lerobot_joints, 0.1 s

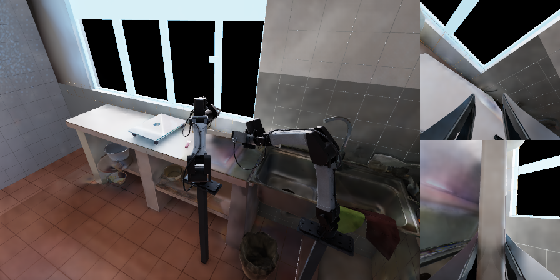R joints 70 108 83 -6 22 -63, 252 179 207, 63 61 -48, 50 15 85, 28. L joints 32 28 46 -30 32 -43, 229 351 338, 98 0 -18, 14 -65 75, 37. Camera -717 -184 817, 73 45 -52, 52 -85 -1
{"right_j1.pos": 69.5, "right_j2.pos": 108.4, "right_j3.pos": 82.8, "right_j4.pos": -5.5, "right_j5.pos": 22.2, "right_j6.pos": -63.4, "right_grip.pos": 28, "left_j1.pos": 32.2, "left_j2.pos": 28.4, "left_j3.pos": 46.3, "left_j4.pos": -30.2, "left_j5.pos": 31.6, "left_j6.pos": -43.1, "left_grip.pos": 37}

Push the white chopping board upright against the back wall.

{"right_j1.pos": 64.4, "right_j2.pos": 111.7, "right_j3.pos": 98.3, "right_j4.pos": -25.8, "right_j5.pos": 25.6, "right_j6.pos": -55.3, "right_grip.pos": 0, "left_j1.pos": 32.3, "left_j2.pos": 25.9, "left_j3.pos": 44.4, "left_j4.pos": -25.9, "left_j5.pos": 33.3, "left_j6.pos": -53.8, "left_grip.pos": 32}
